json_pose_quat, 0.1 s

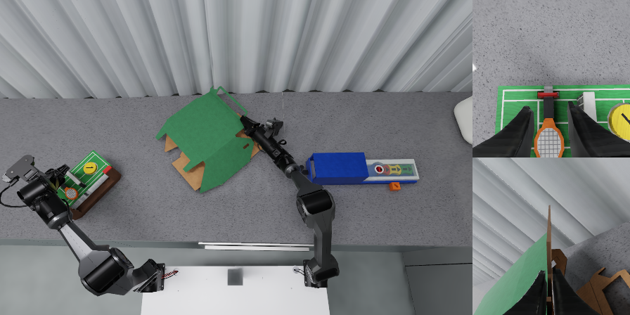R 558 -53 94, 77 64 -1, 44 -54 -72, 2. L 284 575 205, 38 45 -81, 76 -64 0, 26. Camera -1 -4 1056, 38 -1 -92, -3 -100 0
{"right": {"position": [0.558, -0.053, 0.094], "rotation": [0.479, -0.709, 0.040, -0.515], "gripper": 0.002}, "left": {"position": [0.284, 0.575, 0.205], "rotation": [0.132, -0.863, -0.400, -0.280], "gripper": 0.026}}

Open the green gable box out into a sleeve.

{"right": {"position": [0.563, -0.058, 0.112], "rotation": [0.512, -0.682, 0.053, -0.520], "gripper": 0.000}, "left": {"position": [0.307, 0.552, 0.218], "rotation": [0.110, -0.874, -0.367, -0.298]}}
